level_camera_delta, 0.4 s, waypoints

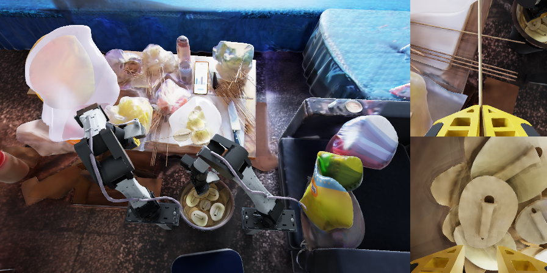R -26 1068 286, -7 98 -19, 50 -13 -85, 25. L -281 809 411, 49 87 11, 22 0 -98, 1. Camera 1363, 0 88 48, 100 0 0

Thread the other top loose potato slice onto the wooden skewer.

R505506497498502498499 L500500500500500500499
